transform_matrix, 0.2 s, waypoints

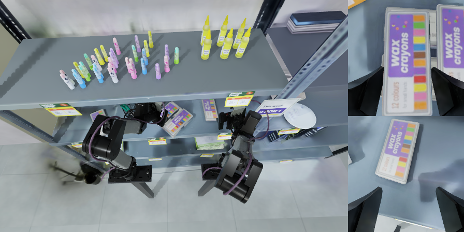R 268 -273 90, 89 24 -38, 25 -97 -1, 86. L 315 72 53, 62 -60 -50, -68 -74 4, 73. Camera -199 15 880, 52 -1 -85, -3 -100 -1
right matrix: 0.372 0.253 0.893 0.268 0.091 -0.968 0.236 -0.273 0.924 -0.006 -0.383 0.090; gripper: 0.086
left matrix: 0.395 -0.675 0.623 0.315 -0.311 -0.736 -0.601 0.072 0.865 0.044 -0.501 0.053; gripper: 0.073

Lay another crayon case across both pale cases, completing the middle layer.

right matrix: 0.373 0.253 0.893 0.268 0.091 -0.967 0.236 -0.273 0.923 -0.007 -0.384 0.090; gripper: 0.087
left matrix: 0.310 -0.708 0.635 0.334 -0.308 -0.706 -0.638 0.063 0.900 0.003 -0.437 0.070; gripper: 0.060
